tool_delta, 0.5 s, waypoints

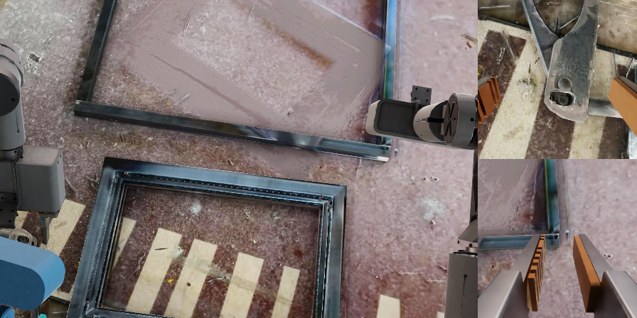R 269 827 426, 9 90 43, 98 -1 -20, 17. L -324 895 273, -9 85 -52, -100 -7 5, 68. Camera 960, 1 91 41, 100 -1 0

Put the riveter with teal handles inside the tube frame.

R499499502500500500499 L518513518496510522501
